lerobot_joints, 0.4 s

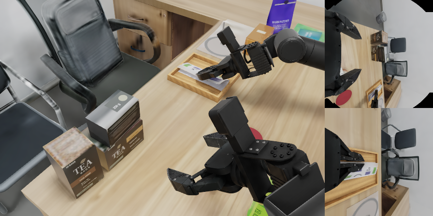R joints -11 -21 15 -98 -39 45 -27, 576 -231 33, 77 -2 -64, -2 -100 0, 9. L joints 21 16 17 -160 48 80 19, 374 220 198, 80 -14 -59, -15 -99 3, 108. Camera 208 523 685, 42 -57 -71, -81 -59 0
{"right_j1.pos": -10.8, "right_j2.pos": -20.5, "right_j3.pos": 14.7, "right_j4.pos": -98.0, "right_j5.pos": -39.2, "right_j6.pos": 45.3, "right_j7.pos": -26.8, "right_grip.pos": 8, "left_j1.pos": 21.0, "left_j2.pos": 16.0, "left_j3.pos": 17.3, "left_j4.pos": -159.6, "left_j5.pos": 48.0, "left_j6.pos": 80.4, "left_j7.pos": 18.9, "left_grip.pos": 100}

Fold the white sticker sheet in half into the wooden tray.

{"right_j1.pos": -10.8, "right_j2.pos": -20.5, "right_j3.pos": 14.7, "right_j4.pos": -97.9, "right_j5.pos": -39.2, "right_j6.pos": 45.3, "right_j7.pos": -26.8, "right_grip.pos": 20, "left_j1.pos": 21.0, "left_j2.pos": 16.0, "left_j3.pos": 17.3, "left_j4.pos": -159.6, "left_j5.pos": 48.0, "left_j6.pos": 80.4, "left_j7.pos": 18.9, "left_grip.pos": 100}
